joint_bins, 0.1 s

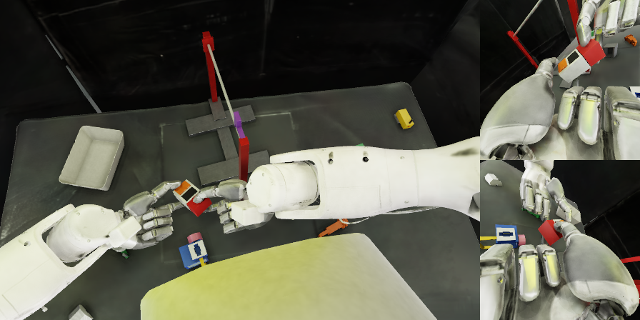R joints 95 -32 -24 104 53 -37 -20, 376 82 155, 9 97 -21, 29 17 94, 25, tips -48 -79 197, -46 -113 198, -27 -77 97, -7 -79 92, 11 -86 81. L joints 71 -65 -9 100 41 -8 -30, 411 121 134, 32 -95 8, -29 -17 -94, 55, tips -54 62 198, -54 128 198, -27 78 98, -5 80 94, 13 86 84. Camera 171 32 800, 41 -7 -91, -17 -99 0

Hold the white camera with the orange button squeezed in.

128 128 128 128 128 128 128 0 128 128 128 128 128 128 128 128 128 128 128 128 128 128 128 129 129 128 128 129 127 128 94 130 133 127 130 124 127 128 128 128 128 128 128 128 128 128
